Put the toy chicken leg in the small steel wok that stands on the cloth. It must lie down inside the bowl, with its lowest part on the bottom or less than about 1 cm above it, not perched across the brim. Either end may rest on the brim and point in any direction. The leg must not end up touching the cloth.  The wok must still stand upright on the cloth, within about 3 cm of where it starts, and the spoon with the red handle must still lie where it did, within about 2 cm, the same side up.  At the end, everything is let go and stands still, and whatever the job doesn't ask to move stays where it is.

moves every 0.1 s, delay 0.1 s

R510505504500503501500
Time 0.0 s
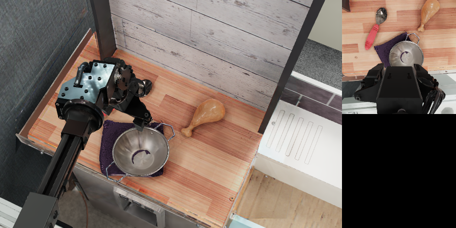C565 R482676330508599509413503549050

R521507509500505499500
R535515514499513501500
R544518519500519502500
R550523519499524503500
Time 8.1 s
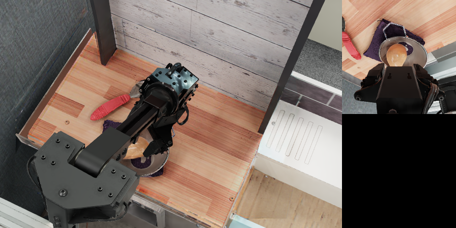C565 R488692328459589482454497589049

R505485498
R505494498
R504498497
R504499497
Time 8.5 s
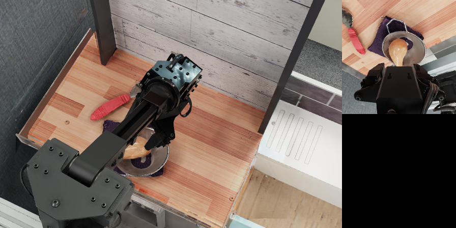C565 R488688329459590482454497589049

R504499497
R504499496
R503499498
R502499499
hold
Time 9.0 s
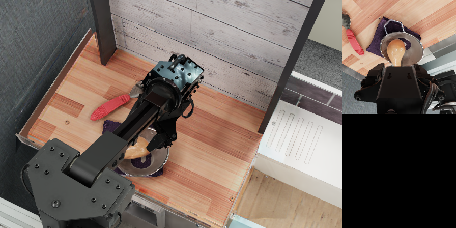C565 R489688328460590482455498589049

hold
hold
hold
hold
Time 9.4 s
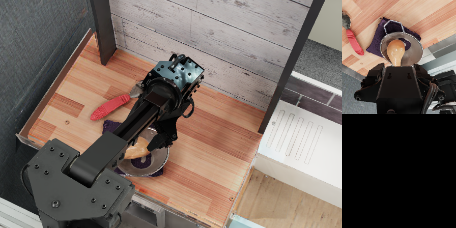C565 R489688328460590482455498589049

hold
hold
hold
hold
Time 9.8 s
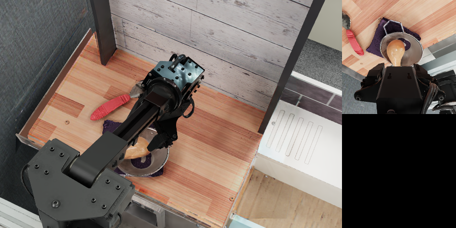C565 R489688328460590482455498589049

hold
hold
hold
hold
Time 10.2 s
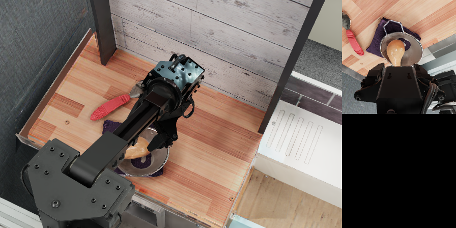C565 R489688328460590482455498589049

done
